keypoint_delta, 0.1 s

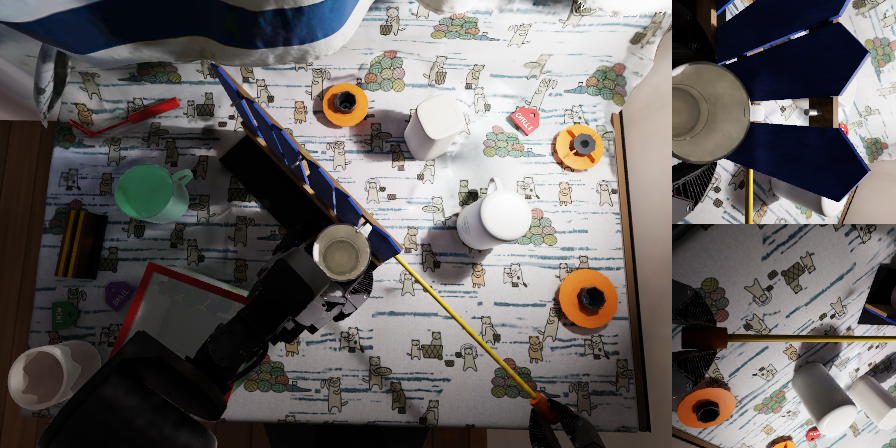R 277 578 -169, -5 76 65, 63 -48 61, 20. L 4 580 48, 54 67 52, 70 -1 -72, 80. Camera 691, -1 99 15, 100 1 0

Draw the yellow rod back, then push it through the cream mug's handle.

R497499507502499501496504496 L500500500472500529528500471
